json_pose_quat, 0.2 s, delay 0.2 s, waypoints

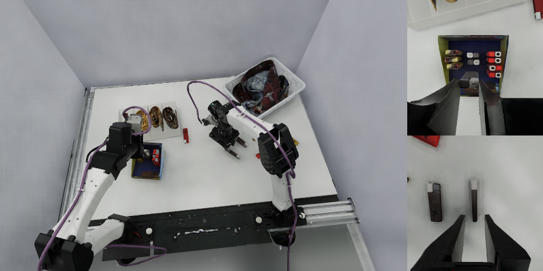R 319 -143 59, 2 3 -100, -73 69 1, 30. L 290 228 181, 70 -11 -71, -16 -99 0, 23. Camera -128 -1 987, 48 -3 -87, -9 -100 -2
{"right": {"position": [0.319, -0.143, 0.059], "rotation": [0.013, -0.395, 0.919, 0.010], "gripper": 0.030}, "left": {"position": [0.290, 0.228, 0.181], "rotation": [0.030, 0.921, -0.076, 0.382], "gripper": 0.023}}

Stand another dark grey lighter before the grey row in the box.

{"right": {"position": [0.317, -0.144, 0.054], "rotation": [0.000, -0.402, 0.916, 0.002]}, "left": {"position": [0.291, 0.227, 0.182], "rotation": [0.030, 0.920, -0.076, 0.384], "gripper": 0.012}}
